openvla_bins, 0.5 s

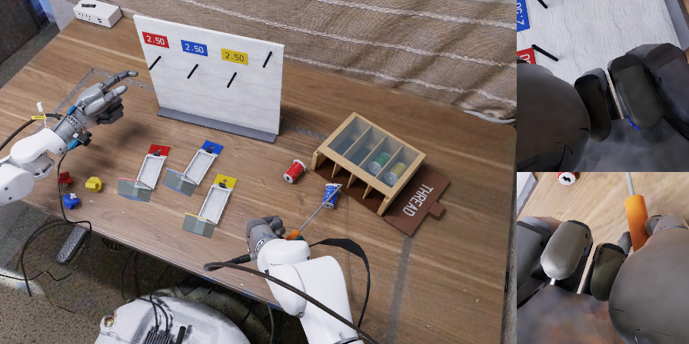R 65 160 910, 58 10 81, 74 35 -57, 18, tips -12 -153 232, -9 -175 232, 4 -138 136, 28 -137 128, 37 -151 114. L -313 -210 1007, 98 -15 -9, 1 -49 87, 95, tips -67 117 222, -70 226 219, -24 140 125, -1 144 121, 16 150 113. Camera 901, 0 -55 -84

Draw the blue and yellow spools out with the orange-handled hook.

129 123 122 143 123 132 0 128 128 128 128 128 128 128 128 128 128 128 128 128 128 128 128 128 128 128 128 128 255 128 128 128 128 128 128 128 128 128 128 128 128 128 128 128
